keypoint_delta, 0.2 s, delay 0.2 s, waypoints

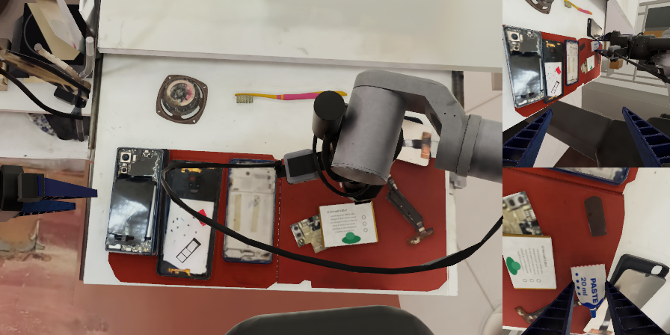R 157 1054 214, 0 100 0, -17 0 99, 41. L -222 887 141, 87 49 8, 49 -87 4, 94. Camera 1080, 0 98 20, 100 0 0

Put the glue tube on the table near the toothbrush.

R456478522499500518505500483 L500500500502497500497505500
